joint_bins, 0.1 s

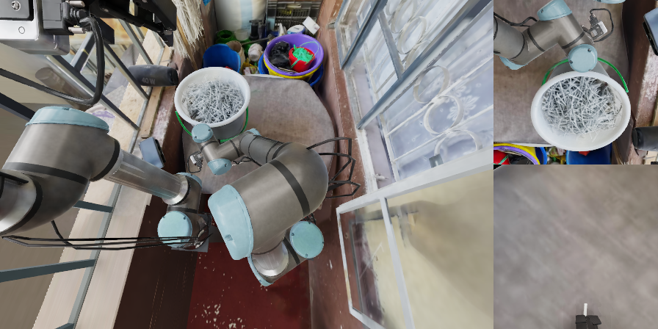R joints 125 -72 120 -138 -90 91, 332 161 13, 0 0 -100, 83 56 1, 2. L joints 1 -106 32 -15 -62 -90, 258 142 714, 47 2 -88, -1 100 2, 88. Camera -21 -46 907, 38 5 -93, 7 -100 -3

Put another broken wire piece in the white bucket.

128 127 128 130 128 128 1 128 128 128 128 128 128 255
